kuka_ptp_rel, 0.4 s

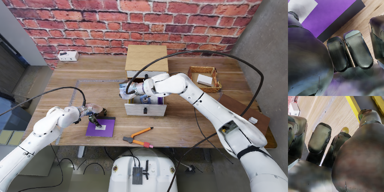R joints -3 -26 -57 -90 -88 48 7, 588 87 161, 40 2 -92, -1 -100 -3, 31, tips 41 -140 240, 43 -180 240, 32 -140 150, 53 -143 143, 67 -149 120. L joints 54 61 22 -107 30 3 -40, 465 267 22, -25 -16 -95, 97 -8 -24, 74, tips -15 126 242, -15 213 239, 4 149 142, 22 154 133, 41 162 118. Camera 148 3 833, 52 0 -85, 1 -100 0

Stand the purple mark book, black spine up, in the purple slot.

R: PTP_REL {A1 -0.03, A2 -0.07, A3 0.05, A4 -0.09, A5 0.02, A6 0.02, A7 -0.01}
R: GRIP(34.0)
L: PTP_REL {A1 1.81, A2 1.31, A3 -1.33, A4 -2.05, A5 -0.86, A6 0.96, A7 0.02}
L: GRIP(76.0)
